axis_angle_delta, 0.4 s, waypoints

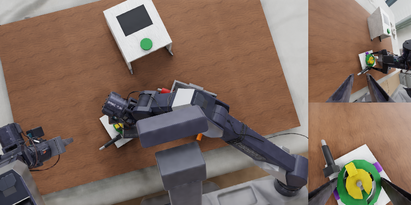R 287 95 71, 6 25 -97, 97 -23 0, 80. L 265 274 189, 18 -60 -78, -2 -80 60, 26. Camera 136 39 1342, 15 -4 -99, -28 -96 0

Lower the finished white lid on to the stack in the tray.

right position: 0.0 -0.1 1.9; rotation: -0.88 0.47 0.02 0.2; gripper: 4.0
left position: 0.0 0.0 0.0; rotation: -0.52 0.71 0.48 0.1; gripper: 2.6
